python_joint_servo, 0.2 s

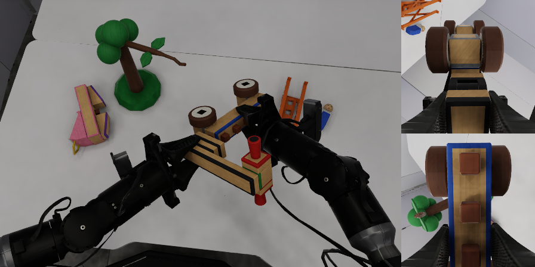R joints 24 85 -65 38 28 54, 366 -72 288, 58 57 -58, -55 -25 -80, 31. L joints -59 71 -47 -79 -17 -48, 274 16 326, 73 -61 -29, 54 27 80, 31. Camera 108 -23 870, 34 5 -94, 15 -99 0
right.servo_j([0.417, 1.490, -1.143, 0.672, 0.488, 0.942])
right.gripper.move(0.031)
left.servo_j([-1.028, 1.247, -0.825, -1.382, -0.299, -0.829])
left.gripper.move(0.031)

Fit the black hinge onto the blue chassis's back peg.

right.gripper.move(0.020)
left.servo_j([-1.031, 1.248, -0.824, -1.393, -0.302, -0.821])
left.gripper.move(0.019)
